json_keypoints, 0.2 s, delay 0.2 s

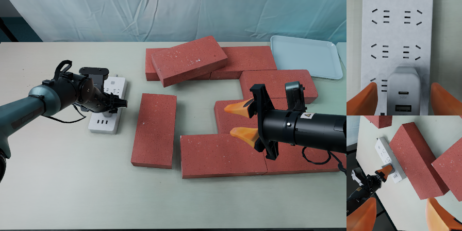R 265 -131 236, 43 65 -63, -56 -35 -75, 56. L 403 216 59, 31 0 -95, -7 -100 -2, 56. Camera 64 3 647, 46 0 -89, -1 -100 0
{"right": {"points": [213.6, -209.4, 310.8, 286.6, -117.9, 264.3, 244.2, -144.8, 207.2]}, "left": {"points": [365.3, 216.3, 172.9, 400.1, 177.6, 58.2, 405.4, 253.8, 59.5]}}

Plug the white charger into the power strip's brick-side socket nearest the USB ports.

{"right": {"points": [213.7, -209.4, 310.8, 286.8, -117.6, 264.7, 243.9, -144.9, 206.8]}, "left": {"points": [356.2, 217.5, 203.9, 391.8, 178.0, 89.5, 397.3, 255.7, 90.9]}}
